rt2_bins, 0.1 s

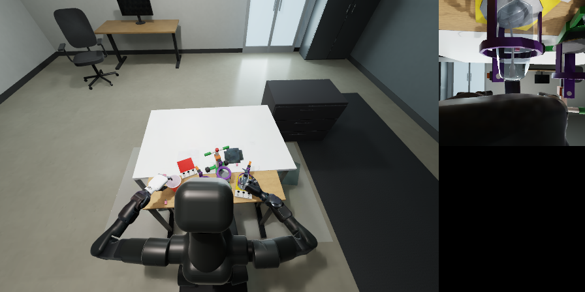R 448 -204 140, 93 16 -34, -18 98 -1, 64, tips -55 81 168, -60 161 179, -50 91 113, -69 94 108, -86 95 101. L 399 297 136, 27 -14 -95, 80 -51 30, 44, tips -5 113 152, -4 179 160, 16 107 102, 27 112 103, 43 113 105. Camera -95 -35 1141, 63 1 -78, 2 -100 0

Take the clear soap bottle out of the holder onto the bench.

0 136 127 124 128 129 127 64 128 128 128 128 128 128 128 128 128 128 128 128 128 128 128 124 130 127 138 119 122 107 128 128 128 128 128 128 128 128 128 128 128 128 128 128 128
